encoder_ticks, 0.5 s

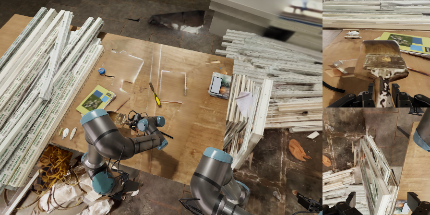R joints -16 -125 103 -59 -63 -108, 197 -595 522, 48 1 -88, -1 100 0, 88. L joints 53 -66 123 -104 -50 35, 440 397 117, -3 83 -56, 100 3 0, 35. Camera 60 33 1358, 41 11 -90, 27 -96 0
1870,625,3217,1377,1337,815,88,2649,1299,3443,867,1476,2445,35

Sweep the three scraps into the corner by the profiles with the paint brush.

1870,625,3217,1377,1337,815,88,2650,1450,3450,709,1476,2446,0
